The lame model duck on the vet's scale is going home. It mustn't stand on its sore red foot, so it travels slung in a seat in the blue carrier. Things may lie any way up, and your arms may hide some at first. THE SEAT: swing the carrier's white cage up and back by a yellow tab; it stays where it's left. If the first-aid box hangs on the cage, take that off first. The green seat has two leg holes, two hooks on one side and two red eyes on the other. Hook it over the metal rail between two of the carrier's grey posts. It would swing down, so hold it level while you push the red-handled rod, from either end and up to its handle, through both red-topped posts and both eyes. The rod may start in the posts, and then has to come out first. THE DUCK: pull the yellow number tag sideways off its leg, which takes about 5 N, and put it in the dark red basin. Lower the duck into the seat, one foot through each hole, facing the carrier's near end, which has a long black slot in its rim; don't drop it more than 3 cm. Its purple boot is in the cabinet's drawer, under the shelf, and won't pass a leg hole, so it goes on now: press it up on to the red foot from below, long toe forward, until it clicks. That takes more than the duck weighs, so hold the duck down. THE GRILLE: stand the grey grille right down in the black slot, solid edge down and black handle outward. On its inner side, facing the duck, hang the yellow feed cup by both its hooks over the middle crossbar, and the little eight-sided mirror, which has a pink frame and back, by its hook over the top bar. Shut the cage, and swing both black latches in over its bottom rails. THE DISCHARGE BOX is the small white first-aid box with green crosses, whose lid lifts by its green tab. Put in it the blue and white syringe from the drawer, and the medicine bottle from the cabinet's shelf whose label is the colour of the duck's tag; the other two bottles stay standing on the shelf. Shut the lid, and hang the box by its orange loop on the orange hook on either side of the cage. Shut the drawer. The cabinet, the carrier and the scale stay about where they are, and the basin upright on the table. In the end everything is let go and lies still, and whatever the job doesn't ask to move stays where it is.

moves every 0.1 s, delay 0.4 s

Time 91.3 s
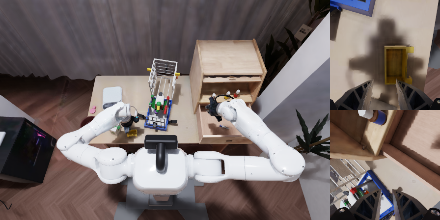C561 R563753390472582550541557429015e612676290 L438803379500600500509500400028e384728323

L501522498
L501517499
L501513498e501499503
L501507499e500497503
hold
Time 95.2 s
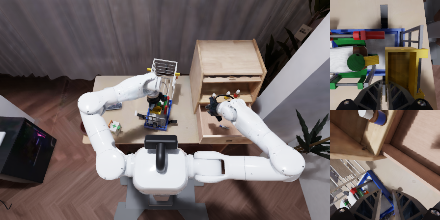C561 R563752390472582550541557429015e612676290 L482763400501600502481502402003e415690358

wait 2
L499511500500499500498
L498522500501498501498
L498530498
L500531498e502508502
L500532499e504507503
L499531501
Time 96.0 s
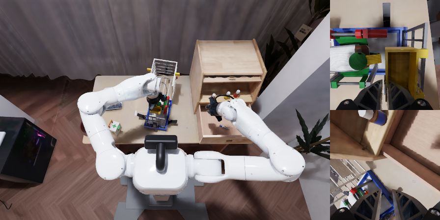C561 R563752390472582550541557429015e612676290 L482765400500600504482504402003e415691358

L498523495
L498514489
L499508489
L499507490
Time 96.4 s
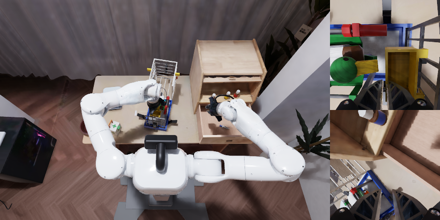C561 R563752390472582550541557429015e612676290 L481778401500600504482504402003e415695359

L500509494
L500511498
L500507499e502499501
L500503500e502496501
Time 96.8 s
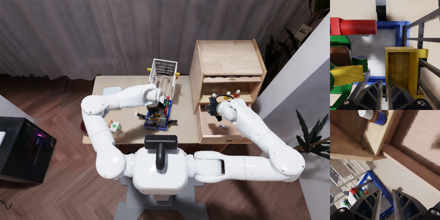C561 R563752390472582550541557429015e612676290 L480783397500600504483504402003e414698359

hold
hold
hold
hold
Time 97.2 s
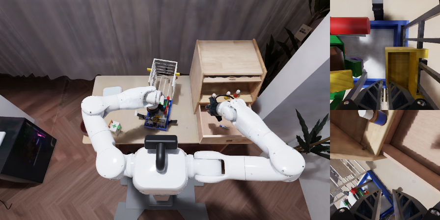C561 R563752390472582550541557429015e612676290 L480786396500600504483504402003e414699359

L501500500500500500514
L501500500500500500512
L500500500500500500508
hold
hold
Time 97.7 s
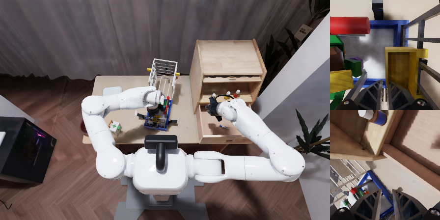C561 R563752390472582550541557429015e612676290 L480787396500600504483504402004e414699359

hold
L500481499
L500462499
L501452501
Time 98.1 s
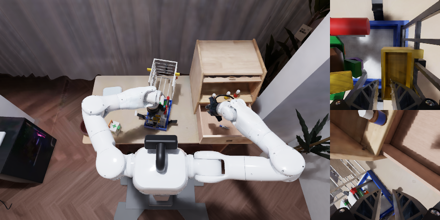C561 R563752390472582550541557429015e612676290 L481787396500600504482504402013e414698359

L500452500
L500472501
L500491501
hold
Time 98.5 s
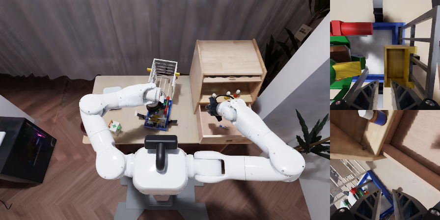C561 R563752390472582550541557429015e612676290 L480777396499600503483503402013e413694358

hold
L479492501502492497540
L457484504503483495540
L444488508505476494539
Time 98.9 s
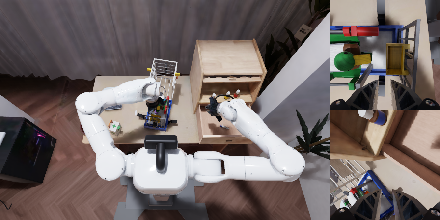C561 R563752390472582550541557429015e612676290 L480767396500600504483504402013e412688356

L442497508506474493520
L441506508504472493508
L439510509503470494500
L441516510503469495500
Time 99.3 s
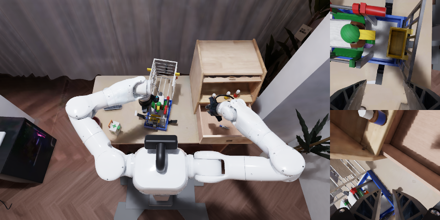C561 R563752390472582550541557429015e612676290 L468764398503600507501507400053e402688349

L444520510502469495500
L446524510501469495500
L446527511500469495500
L446531510499469496500
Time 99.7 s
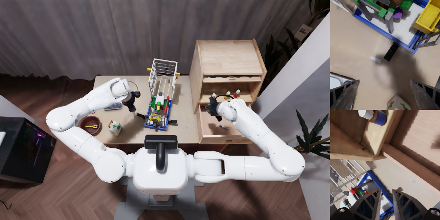C561 R563752390472582550541557429015e612676290 L447766402509598515538511408067e389685335

L445532511500469496500
L445532511500470496500
L443532510499470497500e501506504
L443531510500472498500e503504508
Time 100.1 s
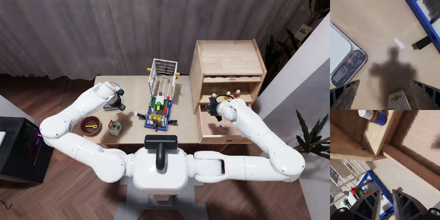C561 R563752390472582550541557429015e612676290 L425775406509597522576507435067e383689326

L440530509500474500500
L439529507499474500500
L440528507499475500500
L438527507500476501500
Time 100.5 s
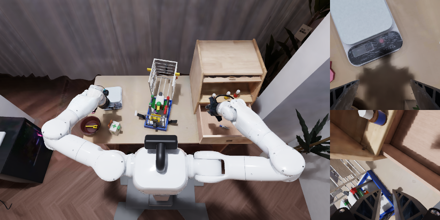C561 R563752390472582550541557429015e612676290 L400790412504597525598501480067e381696326

L437526507501477501500
L463514504501487501500
L487504501500497501500
L500499502
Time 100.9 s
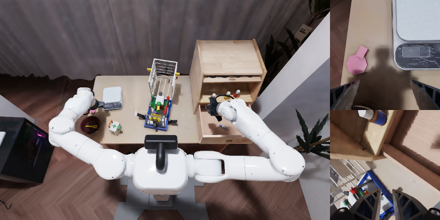C561 R563752390472582550541557429015e612676290 L376802416496597524599499517067e384700331

hold
hold
hold
L501509502499494500500
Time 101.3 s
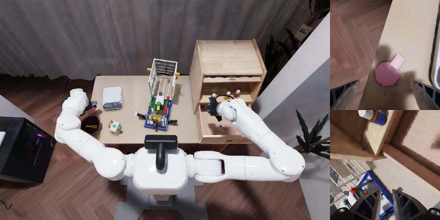C561 R563752390472582550541557429015e612676290 L363807418492597524595500532067e387704336

L501519504499489500500
L501522505499493500500
L497520504
L497515503
L497511502
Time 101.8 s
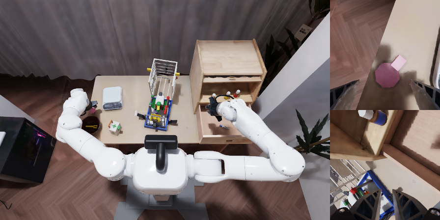C561 R563752390472582550541557429015e612676290 L364809418491597523593500538067e388706338

L498505501
hold
hold
hold
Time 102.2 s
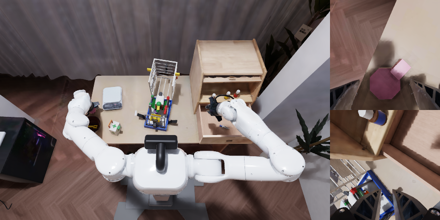C561 R563752390472582550541557429015e612676290 L364816420490597522591500541067e392711342

L499500501501500500460
L500500500500500500460
L501501499500500500460
L500501500500500500460
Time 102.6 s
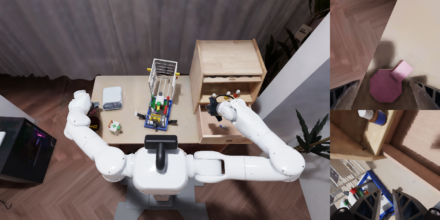C561 R563752390472582550541557429015e612676290 L363817420490597522591500542067e393713343

L501501500500500500460
L500501500500500500460
hold
hold
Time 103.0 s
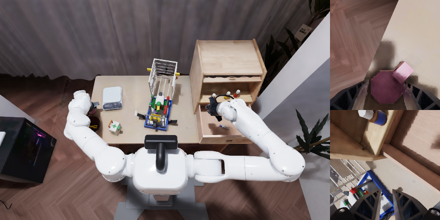C561 R563752390472582550541557429015e612676290 L363817420490597522591500542041e393713343

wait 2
R485497498497509509530 L501485499
R470494497493518519530 L501470499
R463492496492518522517 L515458497498508499490
R463491498492518522500 L532455492496516497490
R463491498491518522500 L542454490496519496490
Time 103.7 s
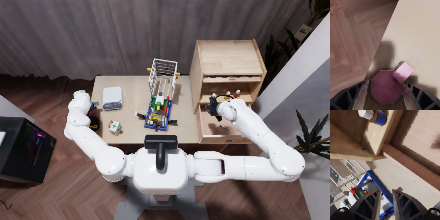C561 R562752390471582550537558427021e612677290 L363816420490597522591500542041e392711342

R462491496490517522500 L544455488496519496490
R463491496489517522500 L547457487497518496490
R463491497488516522500 L546458487498518495490
R463491497487516522500 L546460487499517495490
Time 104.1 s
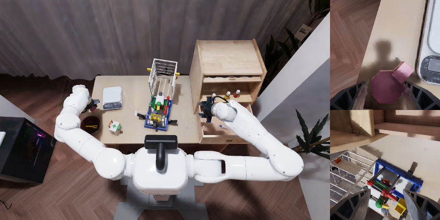C561 R550750390462578550500554416044e614683291 L369802417493598519595500531041e387702337

R462490496487516522500 L544460485499516496490
R462491496486515521500 L546462484500515495490
R462492495485514521500 L546463485502515494490
R461490495484513522500 L549465485503514493490
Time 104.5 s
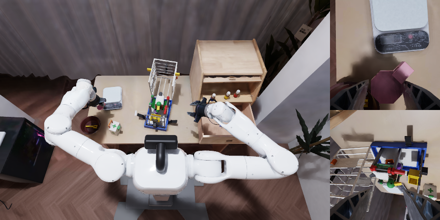C561 R534746389449571549457529414044e617696296 L390783410506599513600494501041e384689329

R462491495483513522500 L550466484503514493490e504478485
R462490496483512522500 L552468484505513492490e503482484
R462491495482512521500 L551470485506512492490
R463491495482511521500 L554472485507512490490
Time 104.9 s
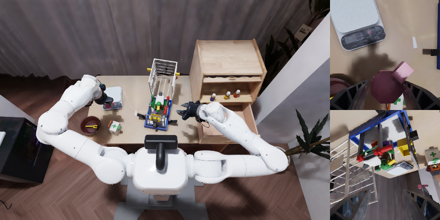C561 R519743388439563548433493426044e616711303 L410767404517598511597485479041e386675324

R462491494481510521500 L556472486508511489490
R463492495480510520500 L558475485510510489490e500492486
R462491494479509520500 L558478486512510489490e501492487
R463491494479508520500 L558484485513509488490
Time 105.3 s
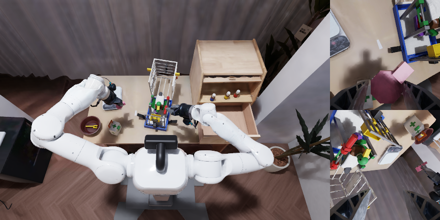C561 R504739387430554546429453448044e611727311 L432755397531594513589476461041e387669318

R463491495479508520500 L560488486514507486490
R478495497487504511500 L536493490508504492490
R493499497497500502500 L510498494502502498490
hold
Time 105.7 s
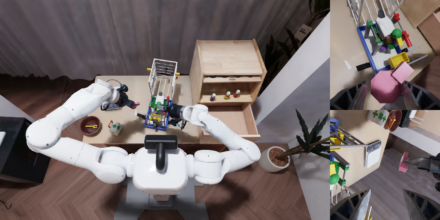C561 R489736386421544543443421478044e603739318 L456745391549584522577469444041e386668312

hold
hold
hold
R492504504500499499500
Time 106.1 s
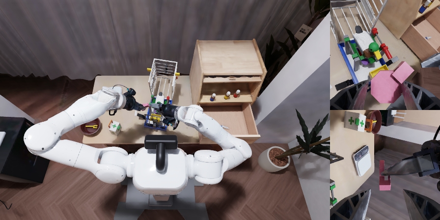C561 R482734385418540541454412493044e597745322 L468743388558577527571468438041e384671311

R485509508501498499500
R481509509
R482508508
R486506506
R490505505
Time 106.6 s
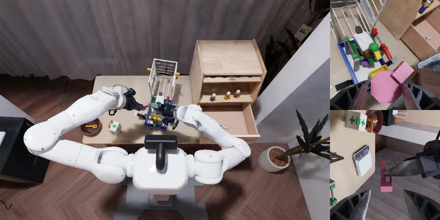C561 R481735386418540541453412492044e596745323 L468743388558577527571468437041e383671310

R494502503
R498501502
hold
hold
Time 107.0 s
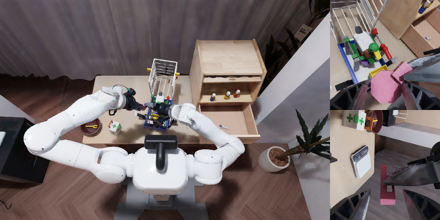C561 R474738389418540540453412491044e590749328 L468742388558577527571468437041e383671310

R500500500500500500460
R500500500500500500460
R500500500500500500471
R500500500500500500483
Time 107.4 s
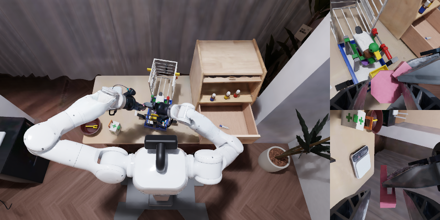C561 R473739390418540540453412491044e589749329 L468742388558577527571468437041e383671310

R500500500500500500483
R500500500500500500483
hold
hold
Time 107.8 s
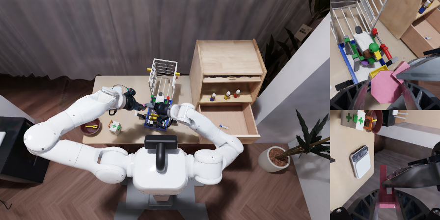C561 R473739390418540540453412491019e589749329 L468743388558577527571468437041e383671310

hold
hold
L500500500500500500514
L500500500500500500512
L500500500500500500510
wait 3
L490488496
L479476492500500501500
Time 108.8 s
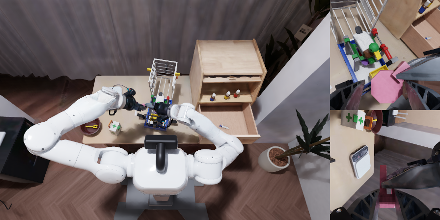C561 R473739390418540540453412491019e589749329 L468743388558577527571468437052e383672309

R504508508508493492490 L465489504508498507500
R507517515516485485490 L454506516515496513500
R511517519518484483490 L451506509511493513500e494514472
R510515516518484483490 L450495504508491512500e504487467
R509509513518483484490 L446488503505489511500
R509508510517483483490 L446486501502488508500
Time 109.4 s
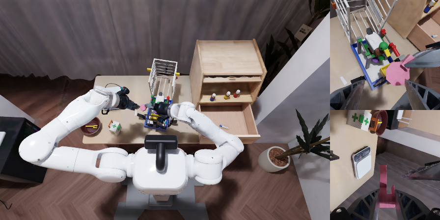C561 R473741391418543537447417479019e590747330 L456738389552579534574479436052e379677301

R508505507516483483490 L467491501501492504500e518465483
R505503502515481483490e500474519 L489497501500497501500e517469494
R505503499515480483490e509452522 L497502498
R508505498514480482490 L499501500
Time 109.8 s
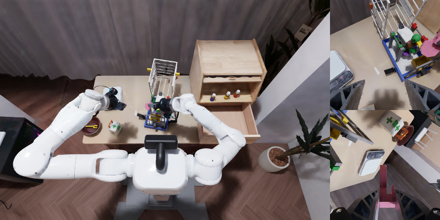C561 R477747396421554530439439449019e591742335 L438737391535581547583496444052e379677291

R511511495512480481490
R509515492511479481490 Le508487501
R509525489509478481490 Le510484500
R507533485506477481490e484462515
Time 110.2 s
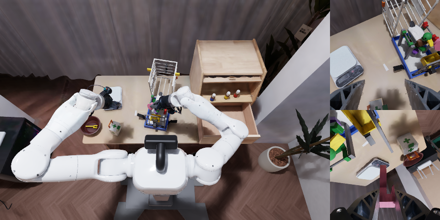C561 R479749396429567522447469421019e591730343 L430735391529582549586500450052e384667286

R504521490502487489490e489476509
R502506498501497496490
hold
hold
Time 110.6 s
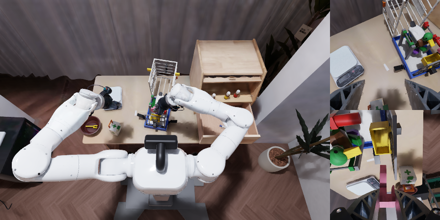C561 R483758392446583512474497403019e591708350 L429735391529582549586500450052e386664286

hold
hold
hold
hold
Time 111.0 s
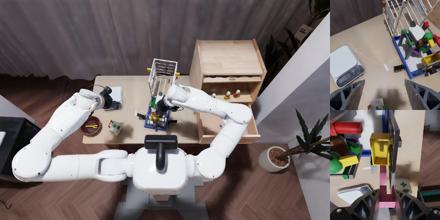C561 R483761390451587509481500402019e588703352 L429735391529582549586500450052e387663286

R500508497500499500490
R501516495
R501517493
R500513492e500489500
R499510495e498483501
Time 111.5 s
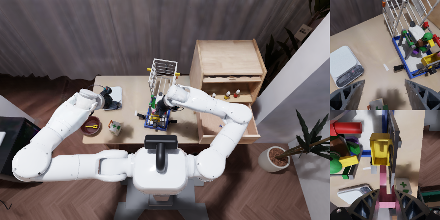C561 R483762390451587509481500402019e588703352 L429735391529582549586500450052e387663286

R502509500
R501509501
R501511501
R502511500e497493502
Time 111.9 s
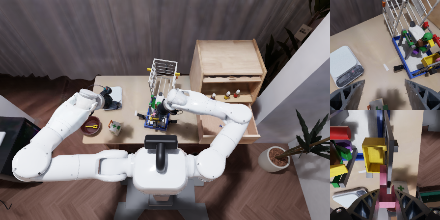C561 R483767387450586508481499402019e589703352 L429735391529582549586500450052e387663286

R503511498e497492502
R505511497499499497490
R505510497498500498490
R505510497
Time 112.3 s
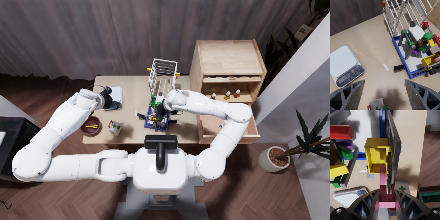C561 R482768388449586510482500402019e588701352 L429735391529582549586500450052e387663286

R505511497
R505511498
R505510498
R505510497
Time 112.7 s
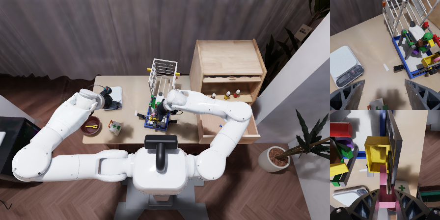C561 R482768388449586510482501402019e588698353 L429735391529582549586500450052e387663286

R505511497
R505511497
R505506497
R505502497
R505499497
R503495499e497483500
R501496500e497484500
R501498502
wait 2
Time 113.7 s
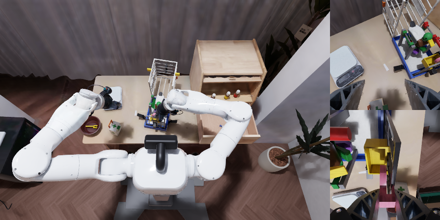C561 R483768387450586508482499402019e588698352 L429735391529582549586500450052e387663286

hold
hold
R500502500
R500505500
